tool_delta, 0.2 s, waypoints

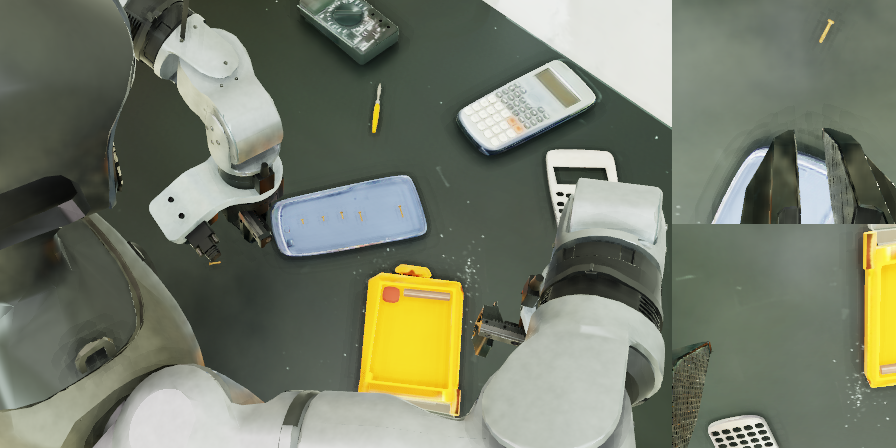R 168 585 190, 0 100 -2, -96 0 29, 81. L -94 650 351, -8 100 -6, -57 0 82, 11. Camera 695, 0 88 48, 100 0 0

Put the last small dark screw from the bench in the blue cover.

R500500500500500500501 L514502505498496524501
